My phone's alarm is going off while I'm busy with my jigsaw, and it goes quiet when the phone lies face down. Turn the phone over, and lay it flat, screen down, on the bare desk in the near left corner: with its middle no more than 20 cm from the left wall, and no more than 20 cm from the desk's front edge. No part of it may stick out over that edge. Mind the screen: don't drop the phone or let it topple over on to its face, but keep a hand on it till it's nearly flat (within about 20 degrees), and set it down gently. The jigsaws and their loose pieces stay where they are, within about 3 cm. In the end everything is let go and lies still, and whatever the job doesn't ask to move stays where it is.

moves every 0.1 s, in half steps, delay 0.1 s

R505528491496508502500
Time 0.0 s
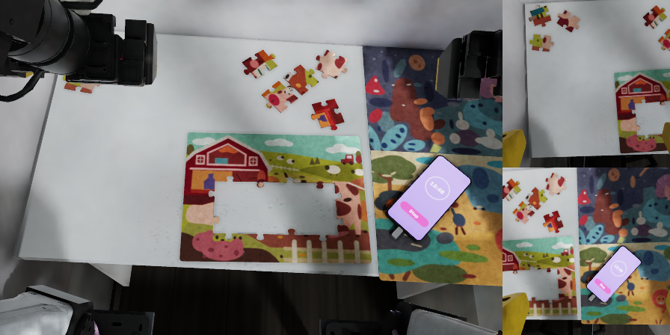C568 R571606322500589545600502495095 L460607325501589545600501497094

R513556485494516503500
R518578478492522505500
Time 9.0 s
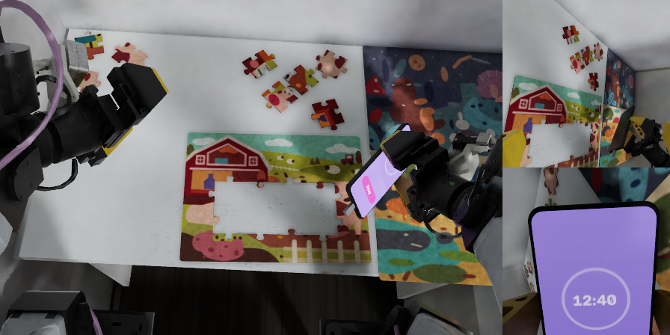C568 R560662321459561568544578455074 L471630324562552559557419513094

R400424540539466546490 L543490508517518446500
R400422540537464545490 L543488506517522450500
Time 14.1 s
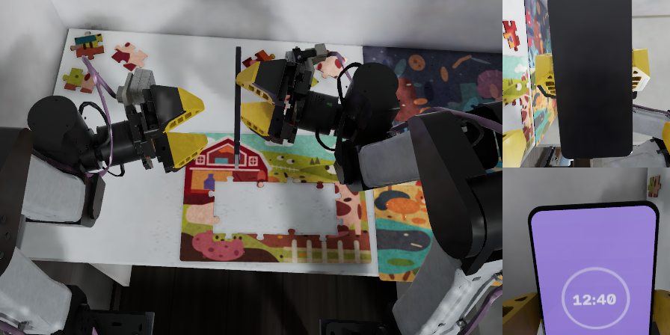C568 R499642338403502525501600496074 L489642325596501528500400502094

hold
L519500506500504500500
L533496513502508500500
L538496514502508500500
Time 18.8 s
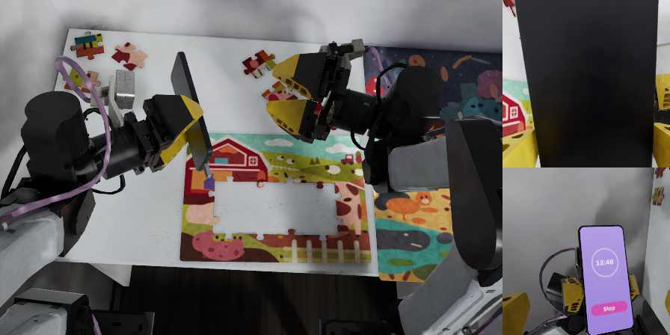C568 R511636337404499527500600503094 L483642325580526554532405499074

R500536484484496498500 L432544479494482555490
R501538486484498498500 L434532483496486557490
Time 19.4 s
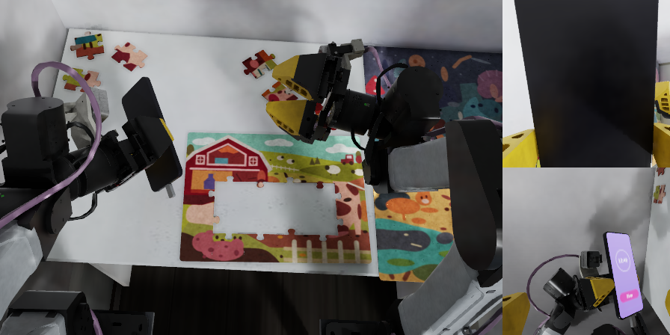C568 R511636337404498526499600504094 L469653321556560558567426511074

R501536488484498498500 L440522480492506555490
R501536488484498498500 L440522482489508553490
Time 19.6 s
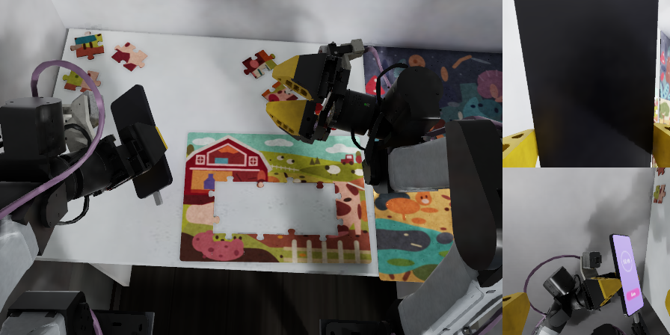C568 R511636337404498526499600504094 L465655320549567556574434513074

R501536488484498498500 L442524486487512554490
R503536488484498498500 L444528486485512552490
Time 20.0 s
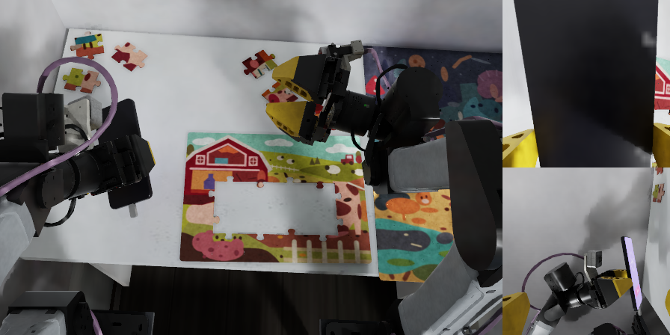C568 R511637336403499526500600503094 L456661316530584546591460513074

R501530490488498499500 L453526489481520546490
R501528492488498499500 L455526489480522544490
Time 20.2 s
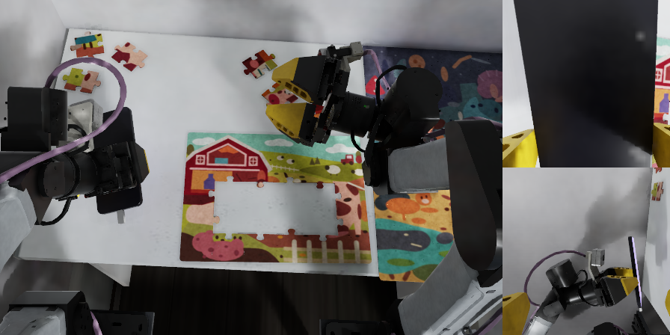C568 R511637336403499526500600502094 L453664315522589539595472511074

R501530492488498499500 L457528490478524542490
R501530492488498499500 L463528490476526541490
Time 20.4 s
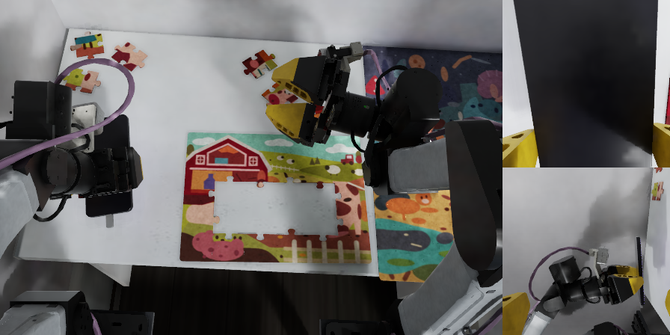C568 R511637336403499526500600502094 L449667314514594532598483508074

R501530492488500499500 L467536491481520532490
R501530492488500499500 L469538491488514523490
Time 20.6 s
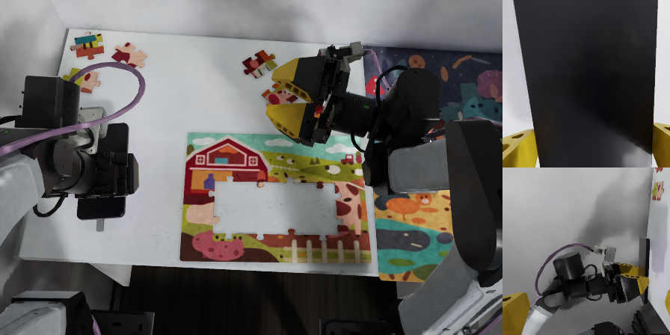C568 R511637336403499526500600502094 L447671313507597525600492502074

R501530494488500499500 L471536493493510515490
R502528496488500499500 L479526496499506508490
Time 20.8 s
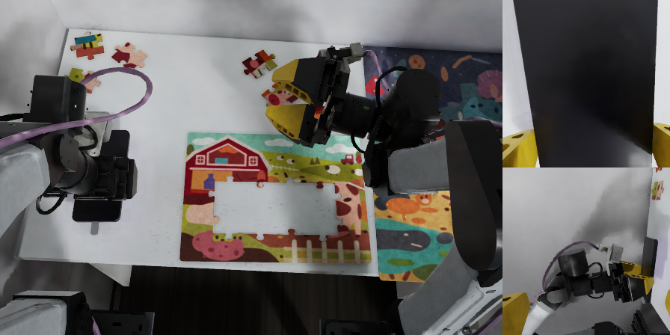C568 R511637336403499526500600502094 L446674313503598521600497497074

R502528496488500499500 L485526493
R502528496488500499500 L487526495
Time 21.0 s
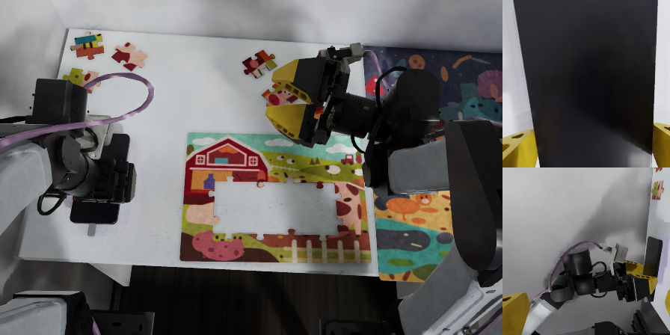C568 R511637336403499526500600502094 L445676313502598520600499495074

R502528496488500499500 L489528493
R502528496488500499500 L489526493
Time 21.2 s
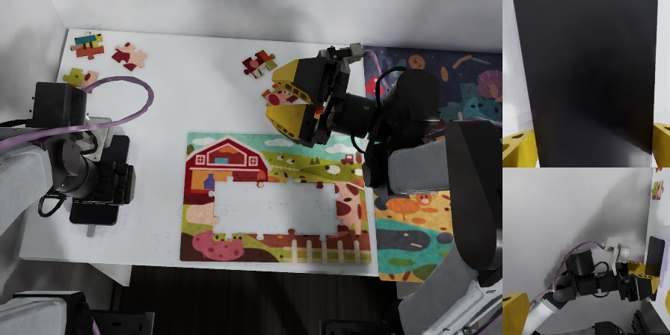C568 R511637336403499526500600502094 L444677313501598520600500494074

R500526496488500499500 L491518495
R500524496490500499500 L494516497
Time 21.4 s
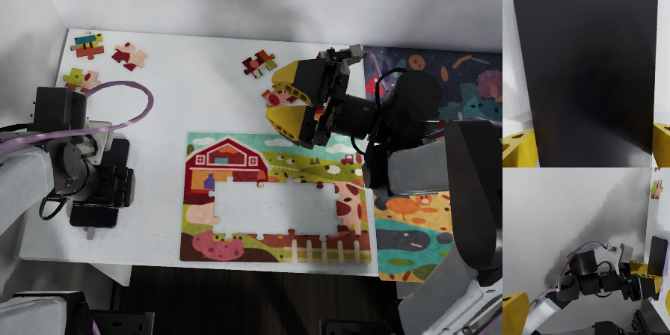C568 R511638335403499526500600501094 L444680312501598520600500494074

R500516498492500499500 L496518496
R500512500494500499500 L495522492
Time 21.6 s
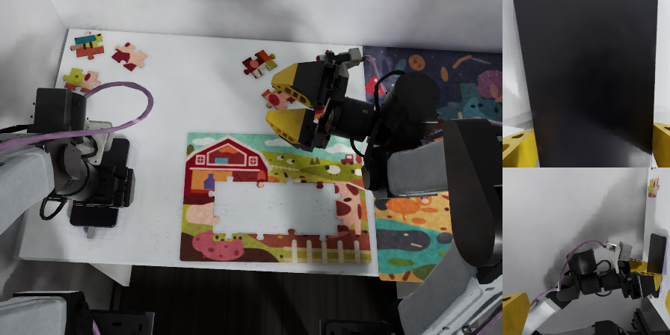C568 R511639335403500526500600499094 L443680313501598521600500494074

R500510500 L495520490
R500510500 L495516488
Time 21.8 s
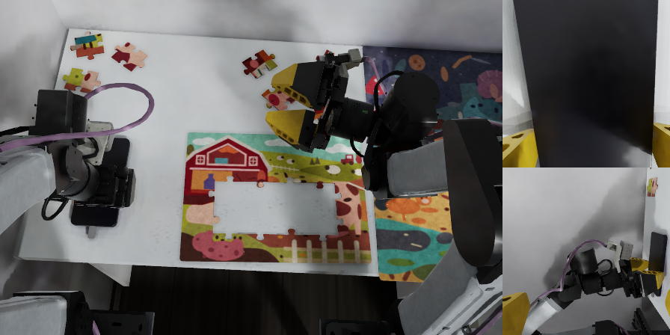C568 R511640335403500526500600498094 L443681314501598522600500494074

R500508500 L496512484494496501490
R500508500 L496512482494496499490
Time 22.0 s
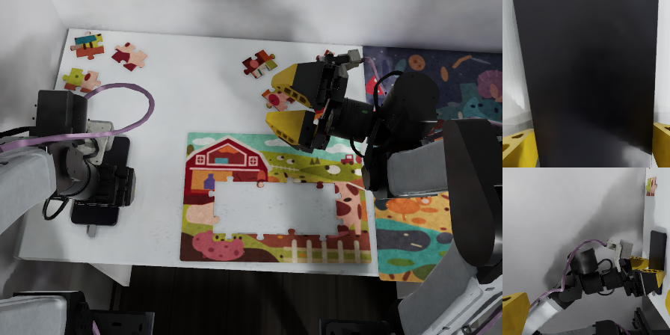C568 R511640335403500526500600498094 L443682314501597523600501494074

R500508500 L496512482494496499490
R500508500 L496512482494496499490
R500506500 L496512482494496499490
R500506500 L496512482494496499490
R500506500 L496512482494496499490
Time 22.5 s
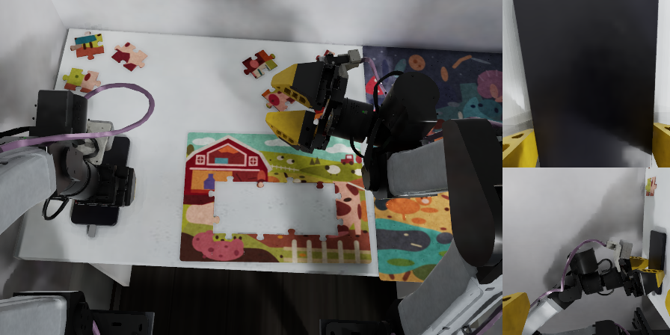C568 R511640335403501526500600498094 L443682314501597523600501494074

R500506500 L496512482494496499490
R500504500 L496512482494496501490
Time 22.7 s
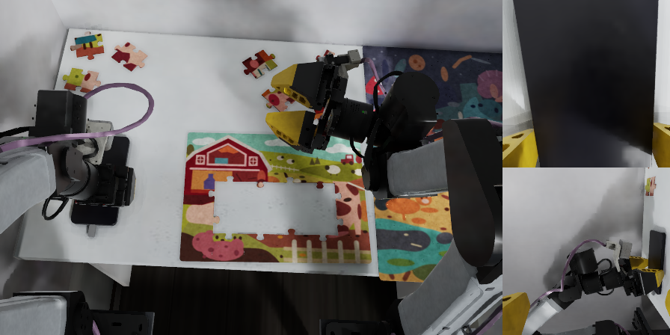C568 R511640335403501526500600497094 L443682314501597523600501494074

R500504500 L498512482494498501490
R500504500 L498512482494498499490
R500504500 L498512482494498499490
R500504500 L498512482494498499490
L498512482494498501490
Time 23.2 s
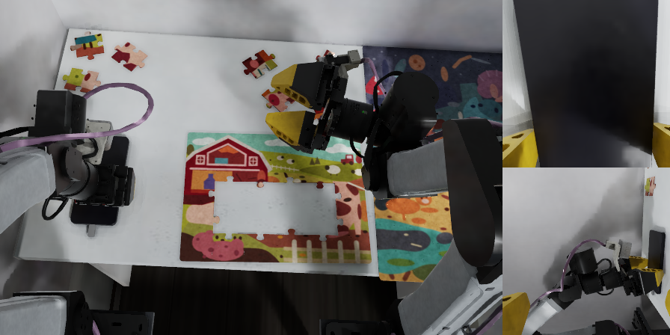C568 R511640335403501526500600497094 L443682314501597523600501494074

L498512482494498501490
L498512482494498501490
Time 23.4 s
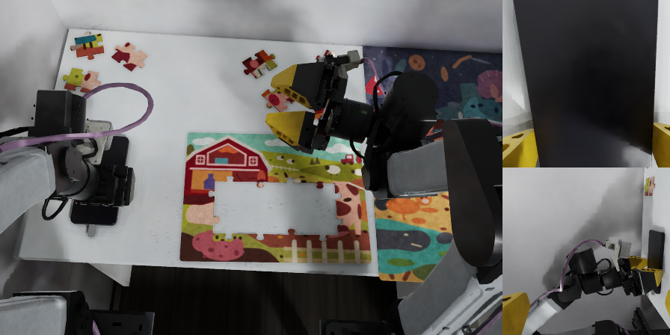C568 R511641335403501526500600497094 L443682314501597523600501494074

L498512482494498499490
L499504490496498500508
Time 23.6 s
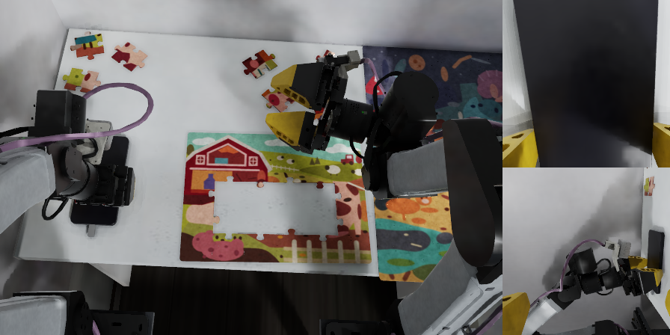C568 R511641335403501526500600497094 L443682314501597523600501494074

L500496500500500500500
L500496500500500500514
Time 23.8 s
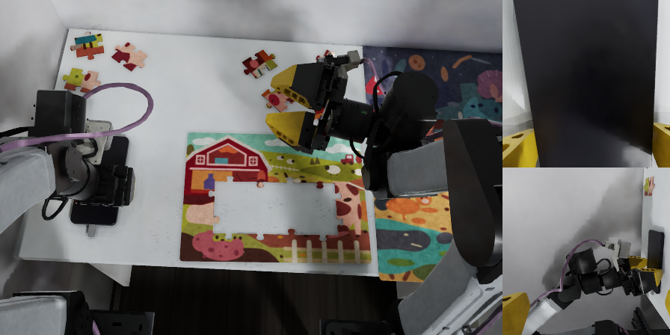C568 R511641335403501526500600497094 L443682314501597523600501494074

hold
L500496500500500500507
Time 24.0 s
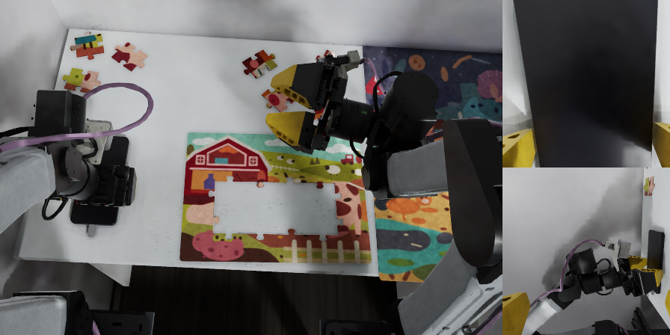C568 R511641335403501526500600497094 L443682314501597523600501494078

hold
L499452492500500500507
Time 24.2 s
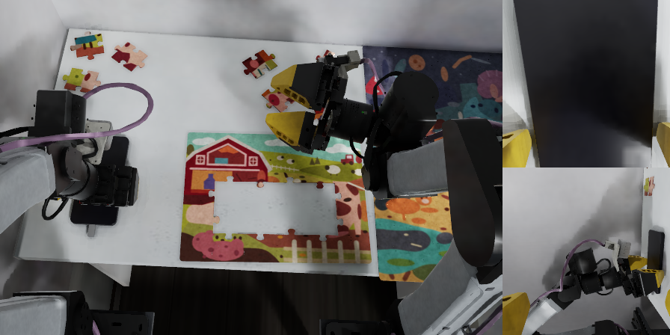C568 R511641335403501526500600497094 L443682314501597523600501494086

L498408484500500500507
L498368482502500500505
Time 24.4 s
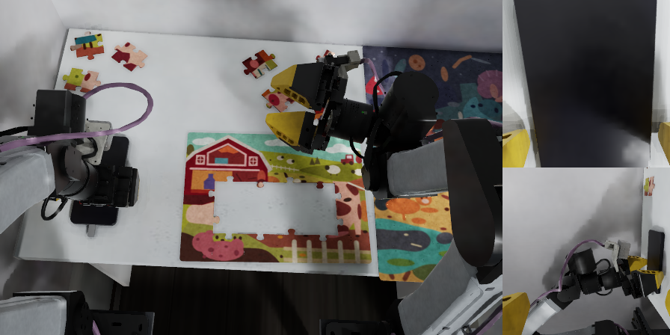C568 R511641335403501526500600497094 L443679314501597522600501494091

L499356474
L500412462490500499500
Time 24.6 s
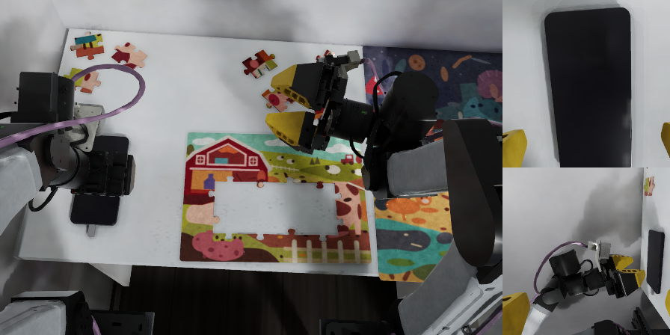C568 R511641335403501526500600497094 L443667316500596529600501494093

L500466456482500500500
L500504458482500500500
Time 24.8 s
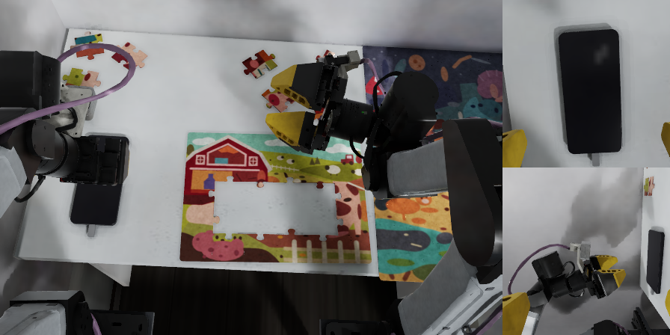C568 R511641335403501526500600497094 L443659316500595530600501494093

L499506470486500499500
L500502484492500501500
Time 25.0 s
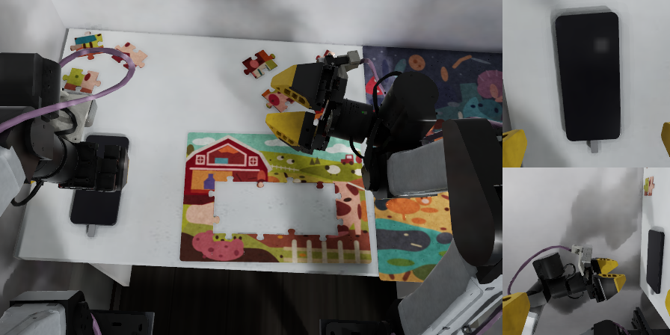C568 R511641335403501526500600497094 L443659313500597525600501494093

L501500488
L501500492
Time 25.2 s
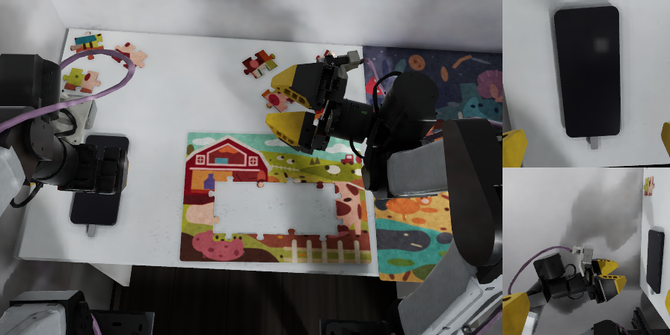C568 R511641335403501526500600497094 L443659312500597524600501494093

L501498494
L501498494
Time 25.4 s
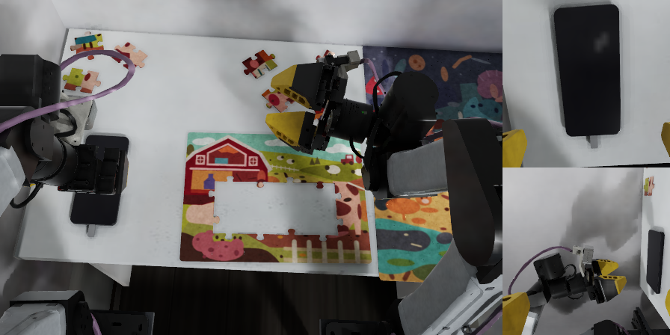C568 R511641335403501526500600497094 L443659312500597524600501494093

L501498494
L501498494
L502498496
L502498496
L500498496
hold
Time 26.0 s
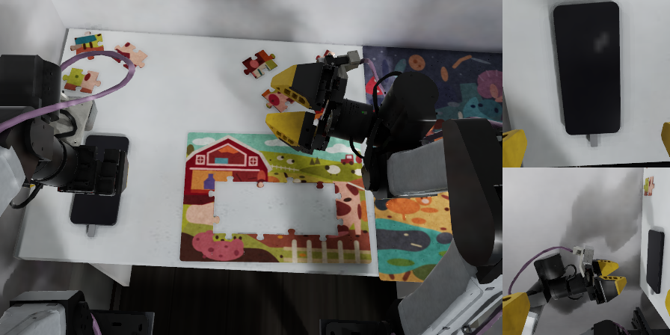C568 R511641335403501526500600497094 L443660311500597523600501494093

hold
hold
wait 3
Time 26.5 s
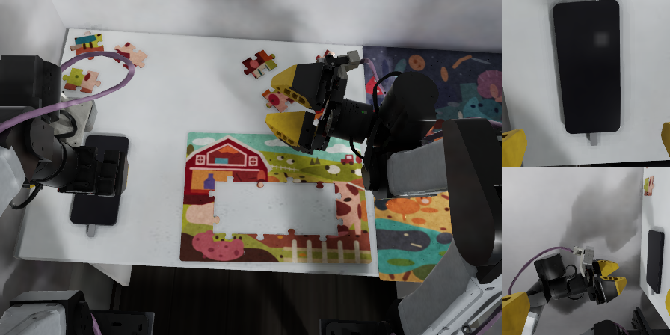C568 R511641335403501526500600497094 L442660311500597522600501494093

hold
L500496502
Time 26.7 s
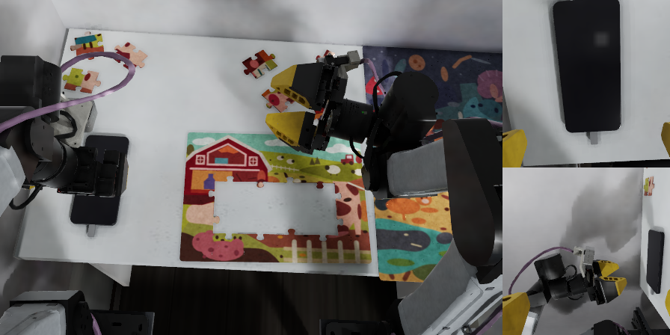C568 R511641335403501526500600497094 L442660311500598522600501494093

L500496504
L500498502
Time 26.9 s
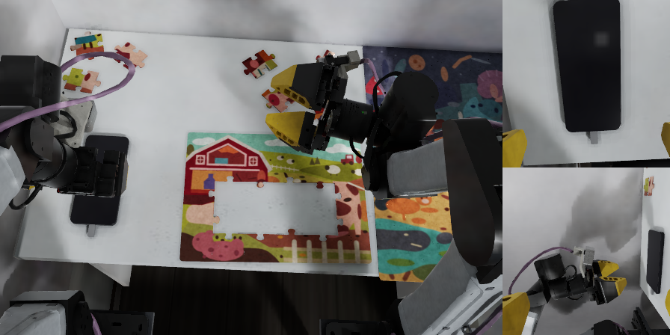C568 R511641335403501526500600497094 L442659311500598522600501494093

hold
hold
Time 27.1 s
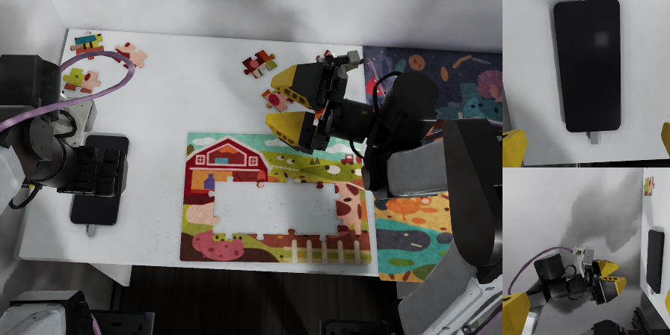C568 R511641335403501526500600497094 L442659311500598522600501494093

hold
hold
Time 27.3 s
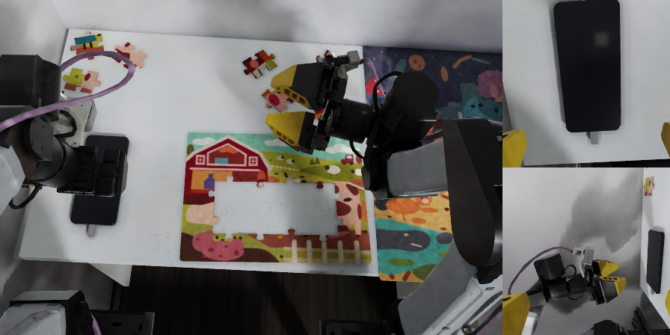C568 R511641335403501526500600497094 L442659311500598522600501494093

hold
hold
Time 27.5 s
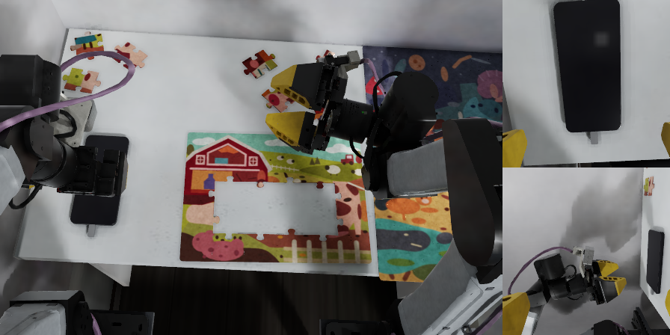C568 R511641335403501526500600497094 L442659311500598522600501494093

hold
hold
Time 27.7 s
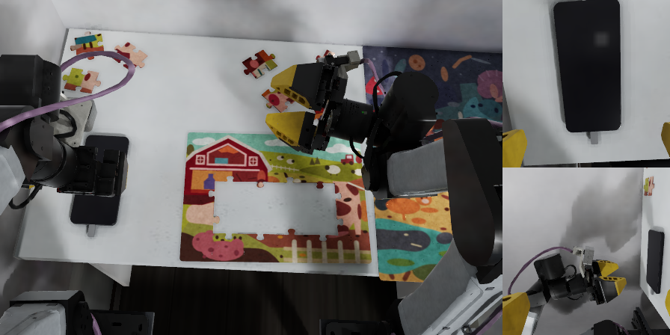C568 R511641335403501526500600497094 L442659311500598522600501494093

hold
hold
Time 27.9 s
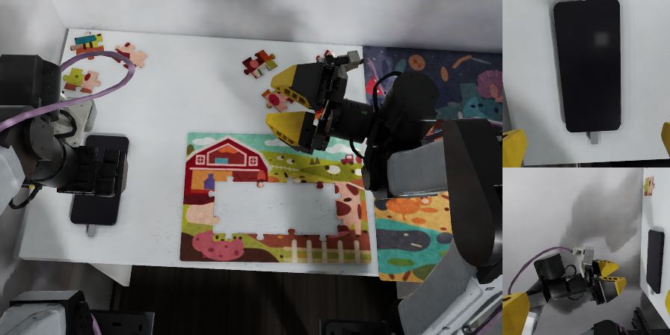C568 R511641335403501526500600497094 L442659311500598522600501494093

hold
hold
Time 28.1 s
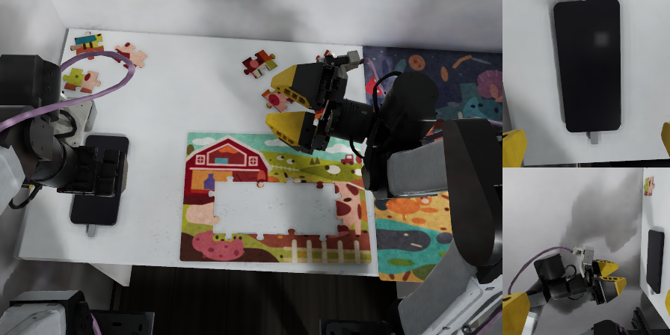C568 R511641335403501526500600497094 L442659311500598522600501494093

done
